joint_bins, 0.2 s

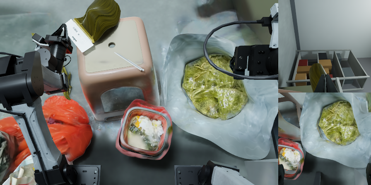R joints -13 77 99 -85 -5 -12, 272 -277 719, 45 -1 -89, 0 -100 1, 98. L joints 12 141 59 87 19 -94, 551 294 487, 99 -11 9, -8 6 99, 1. Camera 57 -13 1130, 33 1 -95, 0 -100 -1

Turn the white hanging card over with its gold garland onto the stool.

128 128 128 128 128 128 255 127 120 126 127 126 127 0
